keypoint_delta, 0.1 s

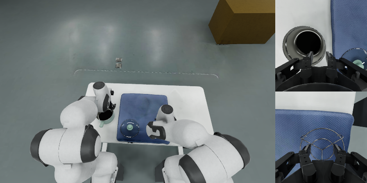R 162 1083 358, -2 100 0, -1 0 -100, 56. L -227 1023 485, 1 100 0, 99 -1 -12, 34. Camera 1181, 0 84 54, 100 0 0

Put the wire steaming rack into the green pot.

R476453507499500461501500541 L454476483498500490501500507
